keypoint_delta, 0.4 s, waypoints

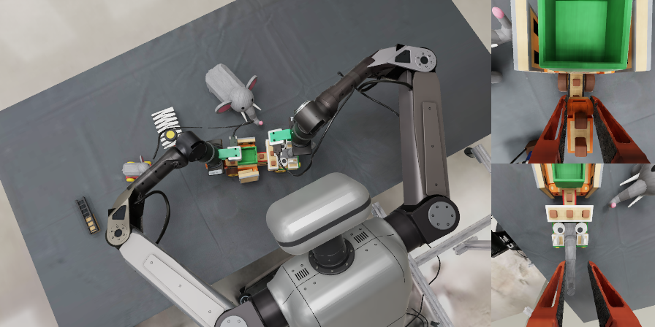R 149 1053 285, -3 100 3, -9 -4 100, 31. L -75 1180 255, 33 94 3, 9 -1 -100, 31. Camera 1281, 0 98 21, 100 0 0

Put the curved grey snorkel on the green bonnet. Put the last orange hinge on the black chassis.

R500498500499500504500501495 L502500501498500513501500488
